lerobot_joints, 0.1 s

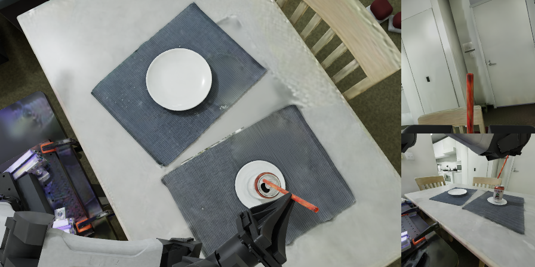R joints -39 140 119 42 -47 30, 588 -303 316, 96 16 24, 22 -94 -25, 6. Camera 469 -217 836, 9 18 -98, 86 -50 -1
{"j1.pos": -39.4, "j2.pos": 139.7, "j3.pos": 118.5, "j4.pos": 41.8, "j5.pos": -47.1, "j6.pos": 30.2, "grip.pos": 8}

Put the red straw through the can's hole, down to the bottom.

{"j1.pos": -40.0, "j2.pos": 144.1, "j3.pos": 122.5, "j4.pos": 40.7, "j5.pos": -46.3, "j6.pos": 26.8, "grip.pos": 0}
